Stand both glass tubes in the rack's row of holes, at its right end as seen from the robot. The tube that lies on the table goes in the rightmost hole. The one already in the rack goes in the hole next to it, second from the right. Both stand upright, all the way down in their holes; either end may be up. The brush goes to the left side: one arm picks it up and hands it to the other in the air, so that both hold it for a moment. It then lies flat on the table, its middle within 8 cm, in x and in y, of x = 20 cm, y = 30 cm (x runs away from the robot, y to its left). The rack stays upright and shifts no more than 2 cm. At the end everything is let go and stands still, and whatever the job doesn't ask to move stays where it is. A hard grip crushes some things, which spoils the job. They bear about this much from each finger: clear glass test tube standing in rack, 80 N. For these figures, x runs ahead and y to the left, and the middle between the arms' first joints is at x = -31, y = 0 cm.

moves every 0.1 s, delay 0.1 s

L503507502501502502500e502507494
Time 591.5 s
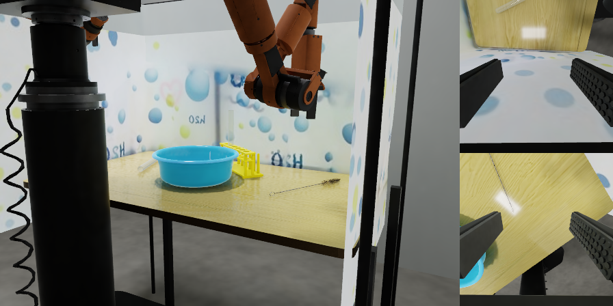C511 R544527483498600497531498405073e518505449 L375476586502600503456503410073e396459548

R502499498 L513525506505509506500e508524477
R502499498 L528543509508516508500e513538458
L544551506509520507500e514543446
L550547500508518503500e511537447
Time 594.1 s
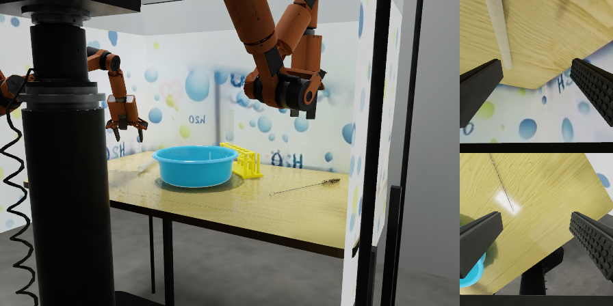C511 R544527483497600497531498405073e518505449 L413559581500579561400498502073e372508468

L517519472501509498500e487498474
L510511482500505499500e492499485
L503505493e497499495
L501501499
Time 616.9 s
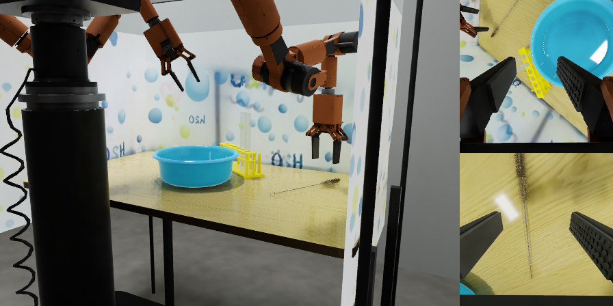C511 R568564521501600499554499416073e522496461 L470506540550587501413550499047e393495509

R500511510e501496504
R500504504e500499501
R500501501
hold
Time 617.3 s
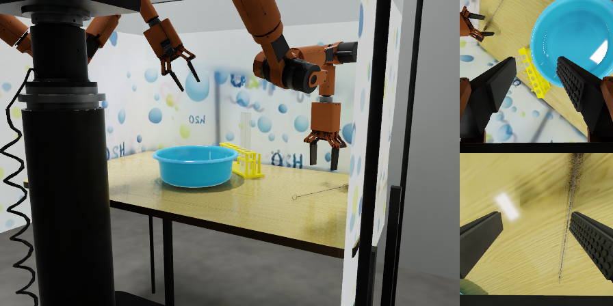C511 R568567524500600499555499417073e523495462 L470506540550587501413550499047e393495509

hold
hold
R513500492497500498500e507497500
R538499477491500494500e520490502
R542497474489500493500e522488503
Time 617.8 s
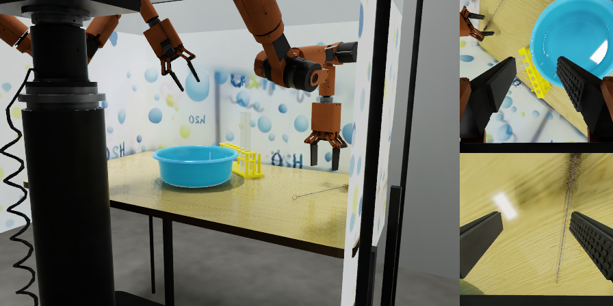C511 R574568520504600494556492417073e525493463 L470506540550587501413550499047e393495509

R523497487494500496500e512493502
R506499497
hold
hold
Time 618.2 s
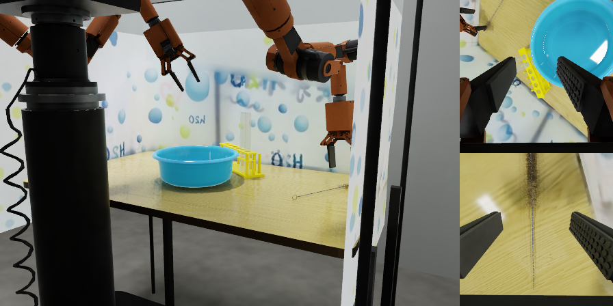C511 R581567516508599488555486418073e530491463 L470506540550587501413550499047e393495509

hold
R499504499500500500471
R498507498500500500471
R497510497500500500479
R496513497
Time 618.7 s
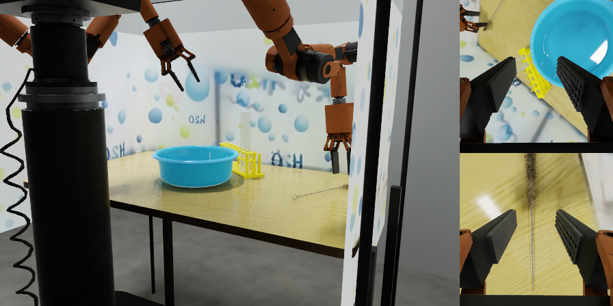C511 R581569515508599488555486418040e529492462 L470506540550587501413550499047e393495509

R497510498
R498510498
R498513498
R498509499
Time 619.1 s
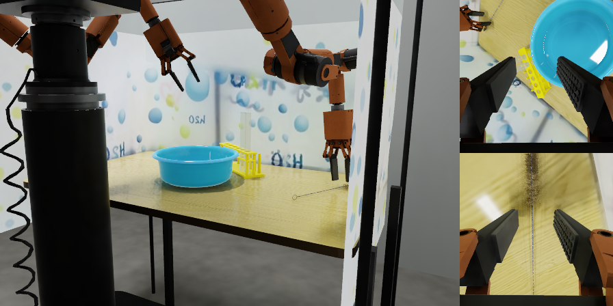C511 R580574514508599488555485418041e529493461 L470506540550587501413550499047e393495509

R499508500
R500512500
R500508500500500500460
R500501500500500500460
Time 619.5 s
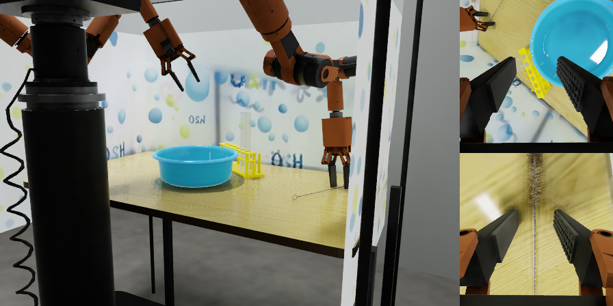C511 R579578515508599489556486418030e528493461 L470506540550587501413550499047e393495509

R501499500500501500470
R500500499500500500490
hold
hold
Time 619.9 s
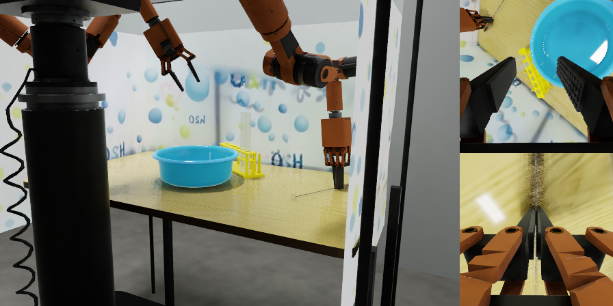C511 R578578515508599489555486418002e528494461 L470506540550587501413550499047e393495509

hold
R498486501501498500499
R496473502501495501499
R494459504501492502499
R492449505502491502499
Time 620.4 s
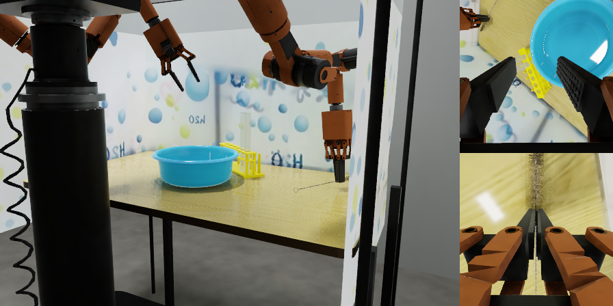C511 R578567515507599490561487422002e527494461 L470506540550587501413550499047e393495509

R488447502503491502499
R484449499502490502499
R478452494502490502499
R474452492502490502499
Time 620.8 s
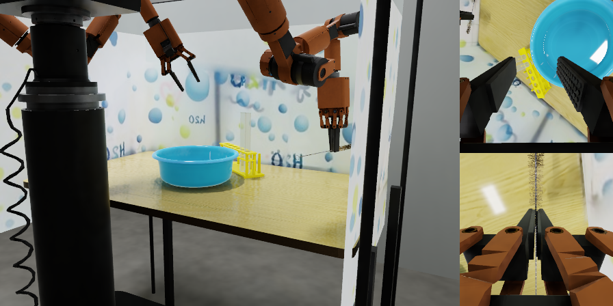C511 R571545515506600494572492431002e526493462 L470506540550587501413550499047e393495509

R473455491502490502499
R473454492502490502499
R473453491502491502499
R473452491502490502499
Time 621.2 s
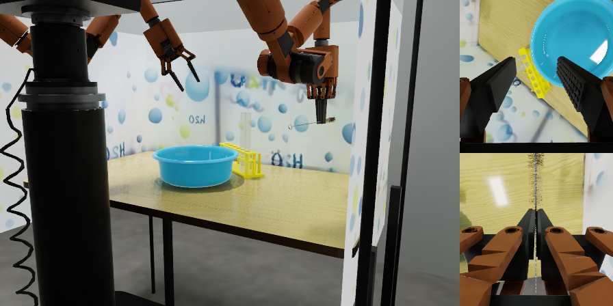C511 R559525510503600497582496443002e526492464 L470506540550587501413550499047e393495509

R473453491502490502499
R473453491502490502499
R485474495502495501499
R497494499
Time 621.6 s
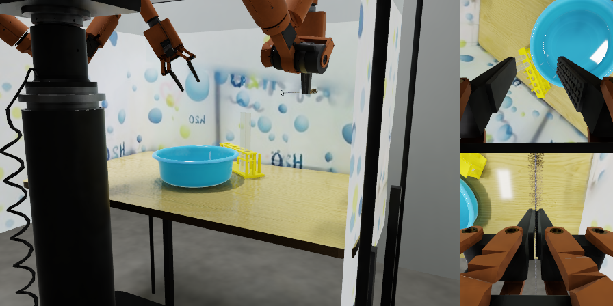C511 R549508507500600500589500454002e528488468 L470506540550587501413550499047e393495509

hold
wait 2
R498501503500498500499e499499501
R493503514500495502499e496497504
R485506527501492504499e493495509
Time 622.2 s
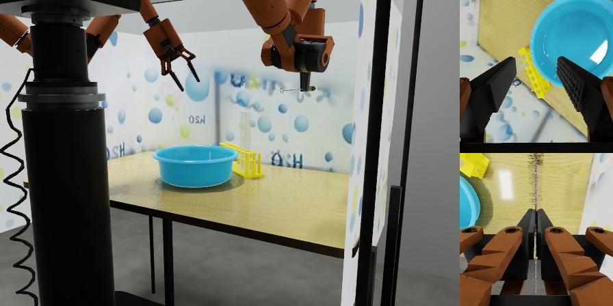C511 R548509509499600500590501457002e527487469 L470506540550587501413550499047e393495509

R475508539503489506499e489493512
R463510548503486508499e486491515
R453512553503484510499e485489516
R442512555504484512499e482487517
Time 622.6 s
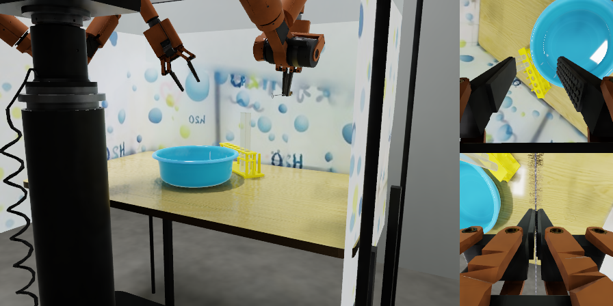C511 R533513529487599503596513475002e521483475 L470506540550587501413550499047e393495509

R432511553504485514499e481487517
R425509548504487516499e481486516
R423506541503489516499e481486515
R427504532502491514499e482487513
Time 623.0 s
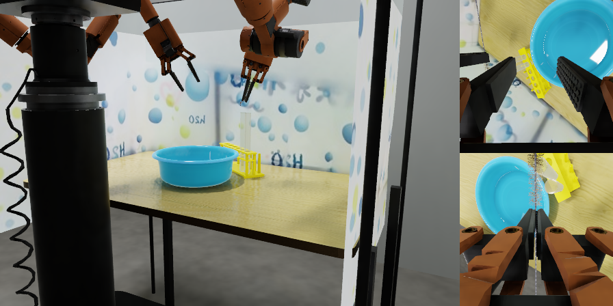C511 R502518549464593503593536495002e514477481 L470506540550587501413550499047e393495509

R434502525501493513499e484488511
R444501518500495512499e487489509
R458500512500497509499e490493506
R475499506500499505499e493496504
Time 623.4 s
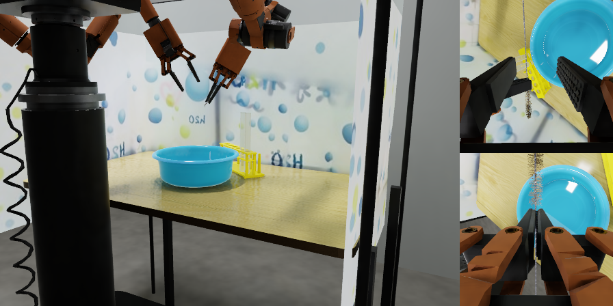C511 R478518557448586500586552502002e508473485 L470506540550587501413550499047e393495509

R491500502e497498501
R498500500
hold
hold
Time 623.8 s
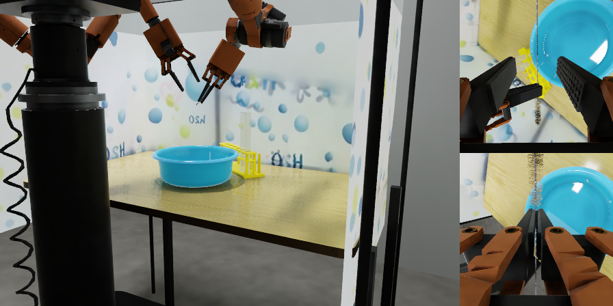C511 R476518557447585500585553502002e507473486 L470506540550587501413550499047e392496508

hold
L508512500e498503496
L521537500e493510487
L522543499e491511485
L510523498e496505493
L501505499
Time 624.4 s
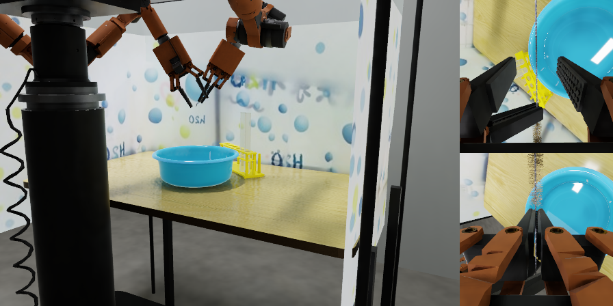C511 R476518557447585500585553502002e507473486 L477519540550587500413550499047e390499504

hold
hold
hold
L500500500500500500460
L500500500500500500460
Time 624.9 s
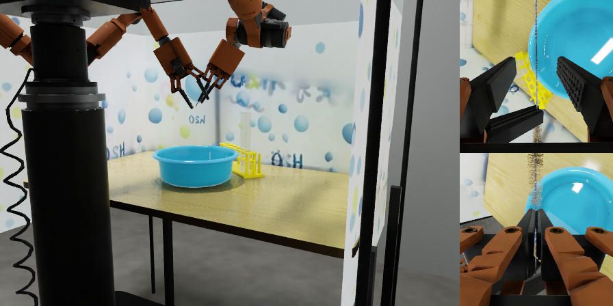C511 R476518557447585500585553502002e507473486 L477519540550587500413550499036e390499504

L500500500500500500465
L500500500500500500484
hold
hold
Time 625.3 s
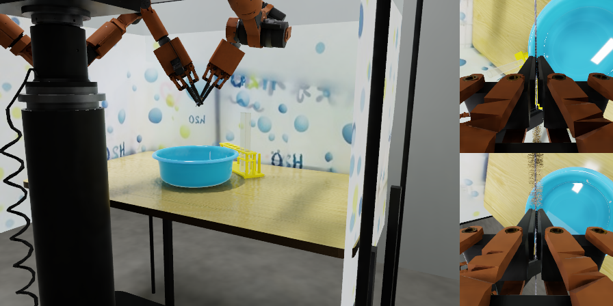C511 R476518557447585500585553502002e507473486 L476519540550587501413550498002e390499504

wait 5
R500500500500500500539
R500500500500500500539
R500500500500500500531
R500500500500500500511
hold
